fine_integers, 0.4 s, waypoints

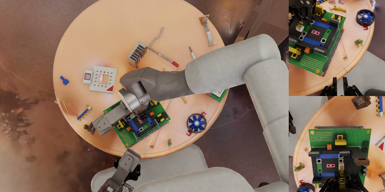R 336 -17 114, 0 1 -100, 97 25 0, 10. L 198 39 67, 44 -55 -71, -78 -62 0, 12. Camera 113 32 1304, 22 -7 -97, -30 -95 0
33625,-1691,11360,-19139,-24836,-76,1035,19775,3859,6701,23746,-11458,9780,1227

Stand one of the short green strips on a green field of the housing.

33671,-1835,11074,-19080,-24907,-129,0,19789,3850,6684,23746,-11487,9781,1178
